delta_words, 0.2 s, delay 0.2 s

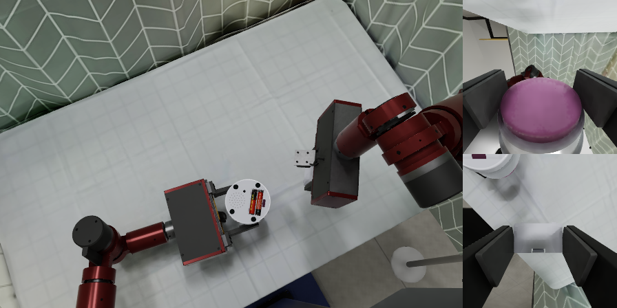R 152 677 197, -10 99 4, 14 -2 99, 49. L 28 762 152, 95 -7 30, -30 0 95, 70. Camera 858, 0 95 32, 100 0 0

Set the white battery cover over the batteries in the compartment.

R left 4 up 7 ccw 1 close 3 L right 0 close 40
